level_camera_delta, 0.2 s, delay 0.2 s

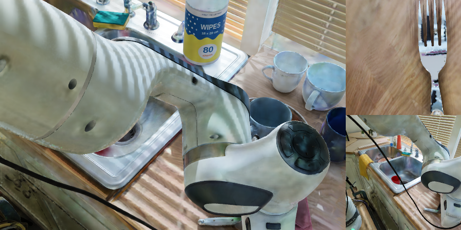R 127 694 311, -9 98 18, 0 18 -98, 14. Camera 900, 0 77 64, 100 0 0

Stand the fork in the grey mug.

R501398507502471473486
